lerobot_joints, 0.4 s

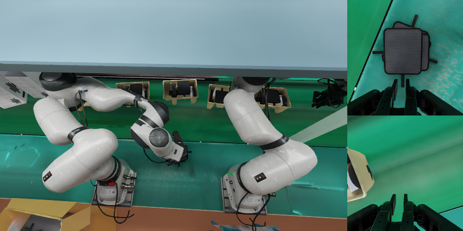R joints -154 -81 85 -118 80 89 -73, 379 -740 158, 0 0 -100, -34 -94 0, 20. L joints -134 -86 99 -170 102 93 -61, 98 66 46, 6 -1 -100, -90 -43 -5, 20. Camera -107 -3 919, 46 4 -89, 5 -100 -2
{"right_j1.pos": -153.8, "right_j2.pos": -81.4, "right_j3.pos": 85.1, "right_j4.pos": -117.8, "right_j5.pos": 80.0, "right_j6.pos": 89.5, "right_j7.pos": -72.6, "right_grip.pos": 22, "left_j1.pos": -133.7, "left_j2.pos": -86.5, "left_j3.pos": 99.3, "left_j4.pos": -170.3, "left_j5.pos": 101.7, "left_j6.pos": 93.4, "left_j7.pos": -60.6, "left_grip.pos": 22}

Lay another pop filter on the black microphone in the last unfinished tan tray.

{"right_j1.pos": -153.8, "right_j2.pos": -81.4, "right_j3.pos": 85.1, "right_j4.pos": -117.8, "right_j5.pos": 80.0, "right_j6.pos": 89.5, "right_j7.pos": -72.6, "right_grip.pos": 22, "left_j1.pos": -134.8, "left_j2.pos": -86.3, "left_j3.pos": 99.0, "left_j4.pos": -169.8, "left_j5.pos": 101.1, "left_j6.pos": 93.2, "left_j7.pos": -60.9, "left_grip.pos": 22}
